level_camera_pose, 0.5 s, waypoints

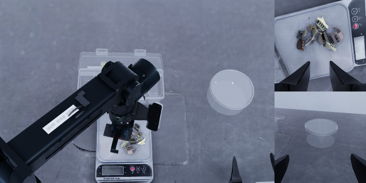R 308 781 225, -7 22 97, 100 -4 8, 88. L -8 791 307, 2 100 0, -20 0 -98, 26. Camera 892, 4 89 46, 100 -4 0
R577695306493522597600496508088 L498698327502600500480500402026

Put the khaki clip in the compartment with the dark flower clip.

L499697322499600499478498403025
